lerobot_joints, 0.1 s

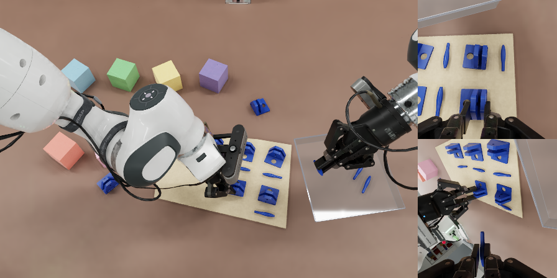R joints -4 6 28 -141 66 119 -16, 312 -169 174, -40 73 -56, -31 -68 -67, 7. L joints -15 35 -38 -130 -4 172 60, 313 20 38, -11 -40 -91, -98 19 4, 19. Camera 2 13 876, 46 7 -88, 5 -100 -5
{"right_j1.pos": -3.6, "right_j2.pos": 6.5, "right_j3.pos": 28.3, "right_j4.pos": -141.4, "right_j5.pos": 65.8, "right_j6.pos": 119.3, "right_j7.pos": -16.4, "right_grip.pos": 9, "left_j1.pos": -14.7, "left_j2.pos": 35.2, "left_j3.pos": -38.2, "left_j4.pos": -129.9, "left_j5.pos": -4.0, "left_j6.pos": 172.4, "left_j7.pos": 59.6, "left_grip.pos": 22}

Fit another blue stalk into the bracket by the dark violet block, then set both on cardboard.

{"right_j1.pos": -0.5, "right_j2.pos": 2.0, "right_j3.pos": 31.1, "right_j4.pos": -143.2, "right_j5.pos": 61.1, "right_j6.pos": 128.1, "right_j7.pos": -24.3, "right_grip.pos": 0, "left_j1.pos": -17.3, "left_j2.pos": 35.7, "left_j3.pos": -36.1, "left_j4.pos": -130.2, "left_j5.pos": -2.6, "left_j6.pos": 174.6, "left_j7.pos": 59.8, "left_grip.pos": 0}
